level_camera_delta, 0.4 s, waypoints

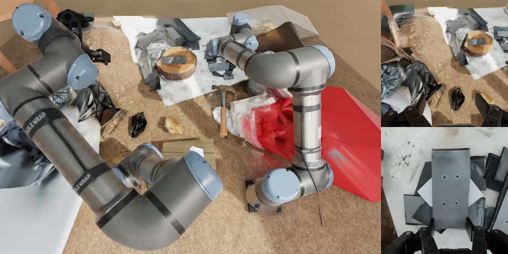R 252 982 950, 0 100 1, -19 -1 98, 57. L -326 586 572, 2 88 48, 100 -2 -1, 88. Camera 1002, 2 88 48, 100 -2 0

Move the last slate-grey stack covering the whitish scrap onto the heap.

R501468513499501500484
